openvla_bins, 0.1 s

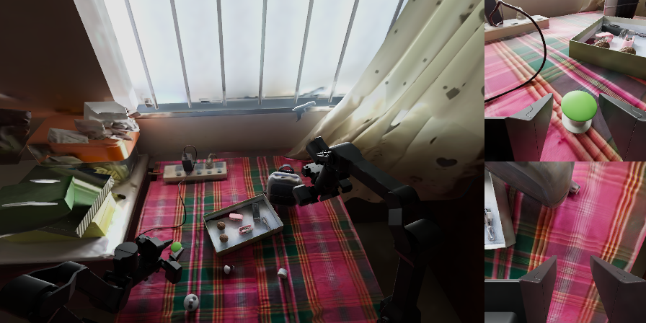R 251 132 866, -4 62 79, 94 -24 23, 35. L -221 281 850, 55 -25 79, 80 41 -43, 48. Camera 830, 0 -71 -71

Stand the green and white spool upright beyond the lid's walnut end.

128 128 128 128 128 128 102 128 124 123 127 128 128 144
